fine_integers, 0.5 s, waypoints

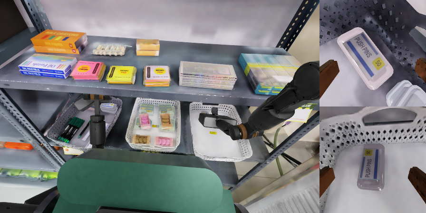R 529 -260 81, 79 3 -62, 0 -100 -5, 71. L 577 382 65, 55 33 -77, 68 -71 19, 71. Camera -15 -17 697, 69 2 -72, 7 -100 4
52908,-26034,8113,-27829,372,-13542,7114,57676,38190,6545,-26325,-11702,-10376,7098

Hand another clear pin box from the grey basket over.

52909,-26034,8116,-27829,372,-13543,7178,58824,39217,6936,-24094,-13562,-9691,7146
